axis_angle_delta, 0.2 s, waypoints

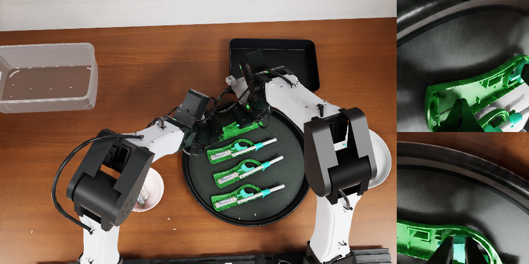R 399 -111 33, 7 18 -98, 44 -89 -13, 11. L 356 -43 19, 19 -57 -80, 29 -75 60, 0. Camera 21 28 897, 37 -1 -93, -4 -100 0

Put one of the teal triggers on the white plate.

right position: -0.1 -0.1 0.9; rotation: 0.02 -1.00 0.01 0.7; gripper: 0.0
left position: -0.3 0.2 -0.4; rotation: 0.81 0.45 0.38 0.9
